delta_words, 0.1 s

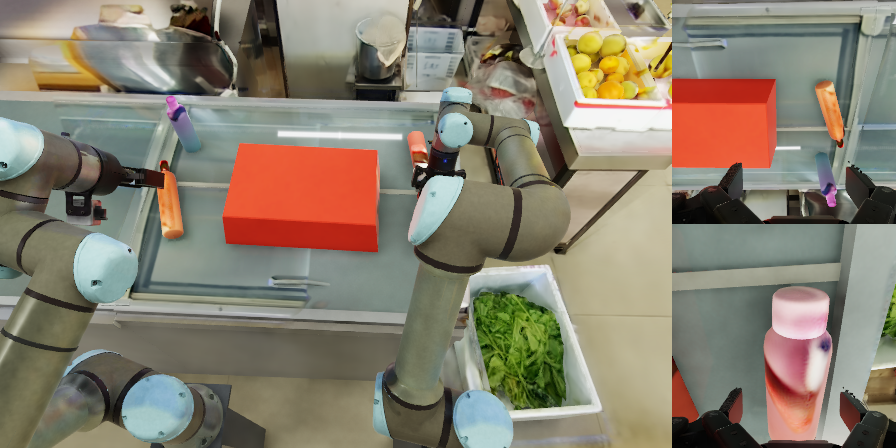R 286 972 684, -5 92 -39, 99 0 -12, 85. L -387 617 480, 4 86 51, -100 1 7, 87. Camera 1056, 0 85 53, 100 0 0

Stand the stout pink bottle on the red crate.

R right 7 down 5 near 2 tipnear 1 close 1
